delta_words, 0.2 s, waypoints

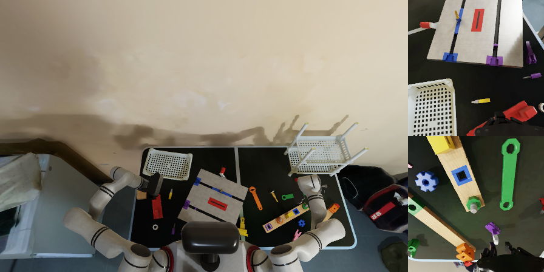R 624 1247 351, 48 87 8, -12 -2 99, 22. L -230 1178 337, 32 95 5, -26 13 -96, 0. Camera 1329, 0 87 50, 100 0 0

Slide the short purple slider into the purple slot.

R right 1 down 7 away 1 tipaway 0 close 1 L left 9 up 1 near 1 cw 3
